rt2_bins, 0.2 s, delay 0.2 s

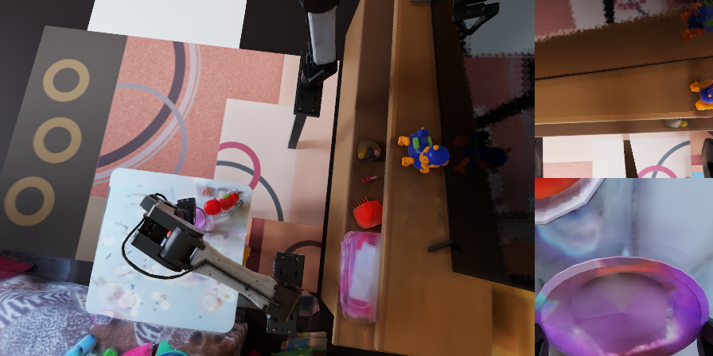R -348 -147 36, 16 2 -99, -26 97 -3, 91. L 274 347 592, 46 -3 -89, -1 -100 3, 98. Camera -74 -136 1091, -2 16 -99, 99 13 0

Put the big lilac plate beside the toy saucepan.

0 128 128 128 128 128 128 33 128 128 128 128 128 128 0
